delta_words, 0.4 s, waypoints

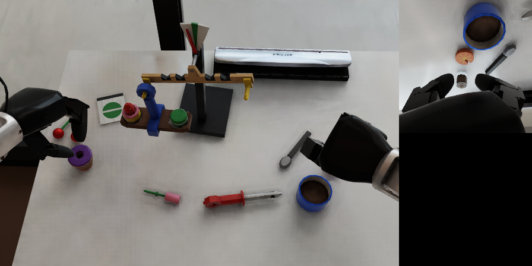R 195 643 330, 14 87 48, -96 0 28, 31, tips -13 58 126, -14 97 123, -48 37 56. L -227 640 353, 44 86 -25, 50 0 87, 18, tips 21 73 121, 24 97 125, 51 42 48. Camera 708, -3 87 50, 100 4 0

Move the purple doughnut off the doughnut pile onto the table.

R right 0 open 5t500500500i500500500 L left 1 ccw 1 open 39t504488502i503513503m500500500
